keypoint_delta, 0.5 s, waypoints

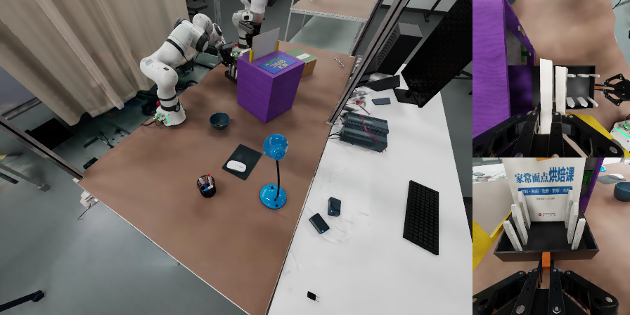R -42 757 1509, 44 70 -57, -79 0 -62, 15. L 101 537 1320, -11 99 3, -62 -9 78, 20. Camera 861, -1 81 59, 100 1 0

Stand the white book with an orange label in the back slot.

R501500501488502495512502513 L505512506512502483487498514
